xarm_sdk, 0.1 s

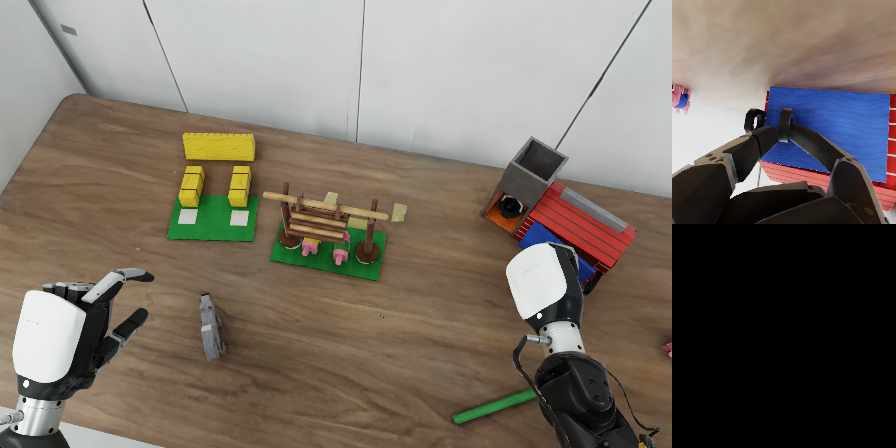R 531 -324 51, 53 -70 -47, 75 65 -13, 8, tips -6 141 175, -4 169 169, -12 129 110, -34 125 105, -51 127 109. L 327 247 165, 64 -48 -60, 64 -11 76, 43, tips 55 124 171, 51 188 164, 41 132 105, 62 129 97, 78 128 96. Camera 169 -42 764, 46 10 -88, 22 -98 0
right.set_servo_cartesian([530.9, -324.4, 51.5, -164.6, 60.5, 144.7])
right.set_gripper_position(69)
right.move_thumb(-6.1, 141.5, 174.7)
right.move_index(-3.9, 169.5, 169.3)
right.move_middle(-12.3, 129.2, 110.4)
right.move_ring(-34.0, 124.9, 104.8)
right.move_little(-50.7, 126.9, 108.9)
left.set_servo_cartesian([326.9, 247.4, 165.3, 128.2, 13.6, 63.6])
left.set_gripper_position(359)
left.move_thumb(54.7, 124.1, 171.0)
left.move_index(50.6, 188.2, 164.1)
left.move_middle(40.7, 131.6, 105.3)
left.move_ring(62.3, 128.6, 97.4)
left.move_little(77.9, 128.0, 96.0)

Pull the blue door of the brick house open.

right.set_servo_cartesian([526.9, -317.3, 51.5, -165.6, 60.3, 139.9])
right.set_gripper_position(27)
right.move_thumb(-6.3, 140.7, 175.0)
right.move_index(-4.0, 170.2, 169.6)
left.set_servo_cartesian([326.8, 247.3, 165.2, 128.2, 13.6, 63.6])
left.set_gripper_position(413)
left.move_thumb(54.7, 124.2, 171.0)
left.move_middle(40.7, 131.6, 105.2)
left.move_ring(62.3, 128.6, 97.3)
left.move_little(77.9, 128.0, 95.8)
